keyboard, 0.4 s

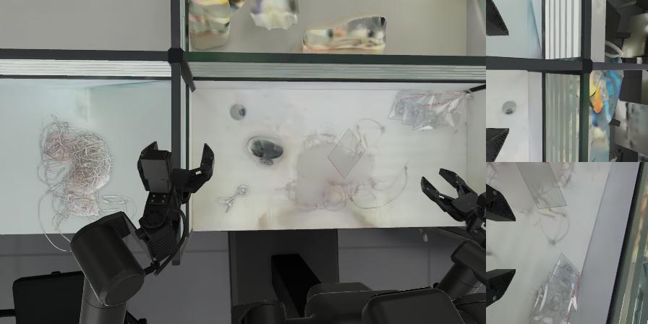R 666 997 -60, -28 71 64, 92 1 39, 61. L -91 747 33, 9 71 69, 100 -8 -4, 107. Camera 1162, 6 100 -2, 100 -6 0

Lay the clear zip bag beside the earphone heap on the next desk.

R> d9 r4 s3 z3 L> d110 f22 w16 k1 e13 j4
